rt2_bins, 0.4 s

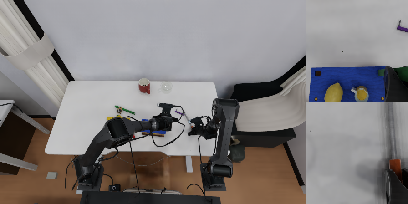R 309 -285 13, 47 19 -86, 38 -93 0, 11. L 320 -80 177, 57 -6 -82, -11 -99 0, 12. Camera -135 -16 1090, 52 1 -85, 1 -100 -1

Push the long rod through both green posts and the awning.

0 128 128 128 128 128 128 255 128 128 127 128 128 128 255
